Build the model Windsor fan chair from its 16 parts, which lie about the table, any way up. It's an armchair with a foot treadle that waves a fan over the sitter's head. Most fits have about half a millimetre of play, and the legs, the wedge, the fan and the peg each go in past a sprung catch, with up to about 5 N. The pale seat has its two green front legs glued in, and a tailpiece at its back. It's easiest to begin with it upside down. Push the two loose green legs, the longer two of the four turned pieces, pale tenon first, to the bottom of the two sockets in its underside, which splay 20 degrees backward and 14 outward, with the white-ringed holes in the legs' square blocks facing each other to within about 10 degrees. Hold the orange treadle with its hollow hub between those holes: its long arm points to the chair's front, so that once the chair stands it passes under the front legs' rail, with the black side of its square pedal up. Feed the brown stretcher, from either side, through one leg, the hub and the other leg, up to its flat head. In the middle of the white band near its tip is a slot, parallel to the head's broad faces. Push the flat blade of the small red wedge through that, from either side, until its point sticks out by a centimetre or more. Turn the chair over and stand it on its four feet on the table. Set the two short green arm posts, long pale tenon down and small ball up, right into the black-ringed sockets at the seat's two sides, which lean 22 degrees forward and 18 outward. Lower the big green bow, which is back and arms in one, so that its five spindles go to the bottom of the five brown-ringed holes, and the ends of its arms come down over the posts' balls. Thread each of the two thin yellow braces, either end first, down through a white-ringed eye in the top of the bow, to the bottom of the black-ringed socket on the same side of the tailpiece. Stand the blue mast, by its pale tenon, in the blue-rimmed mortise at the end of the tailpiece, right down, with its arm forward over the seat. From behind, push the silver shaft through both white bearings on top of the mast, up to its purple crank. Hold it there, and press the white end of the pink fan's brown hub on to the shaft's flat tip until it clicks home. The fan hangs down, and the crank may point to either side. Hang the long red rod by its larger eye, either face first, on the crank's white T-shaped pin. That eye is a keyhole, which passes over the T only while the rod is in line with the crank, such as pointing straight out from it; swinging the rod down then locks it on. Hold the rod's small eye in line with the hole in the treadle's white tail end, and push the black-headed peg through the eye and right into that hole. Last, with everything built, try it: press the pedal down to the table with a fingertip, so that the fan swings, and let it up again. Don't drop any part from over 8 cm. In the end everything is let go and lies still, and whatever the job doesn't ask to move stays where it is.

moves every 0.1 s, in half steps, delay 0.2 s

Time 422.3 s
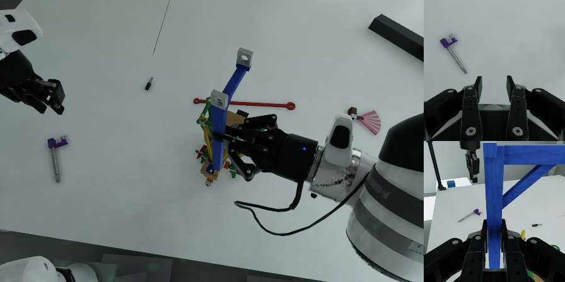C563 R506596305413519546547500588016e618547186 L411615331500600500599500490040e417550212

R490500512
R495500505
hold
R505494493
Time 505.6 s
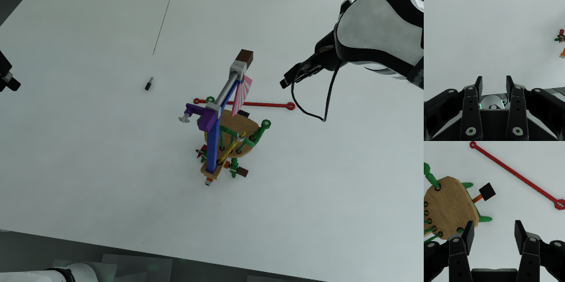C563 R556622357462591519582523552053e596547226 L396600336519598492597480487039e397545225

R524542527502476488500 L436538504509502507500
R525546530502476488500 L434542506507502507500
R525548532502472486500 L429544511507502509500
R528554536501468484500 L417548515506502511500
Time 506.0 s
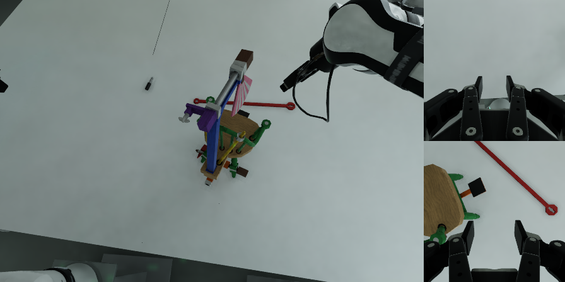C563 R559630361467593516576516563053e594549232 L384604338513599495599487489039e397545225

R523542529500476488500 L435542512505504507500
R521548533500474486500 L433544513503504508500
R524554535500470486500 L428544516504504510500
R524556535499468484500 L424546516504504512500
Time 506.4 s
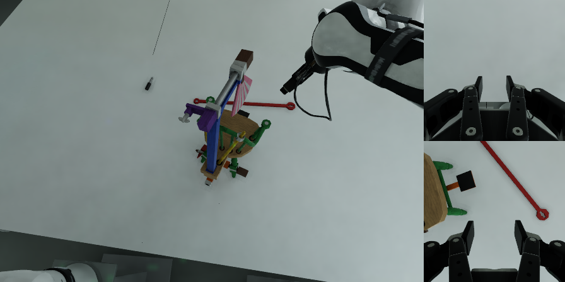C563 R562637364472595514568509572053e593552238 L374608340507600498599493491039e397545227

R525568541499462482500 L431544513504504510500
R525578545499458480500 L441540509503504508500
R520566539497464484500 L458532505503506504500
R519570542496464485500 L476524500504506501500
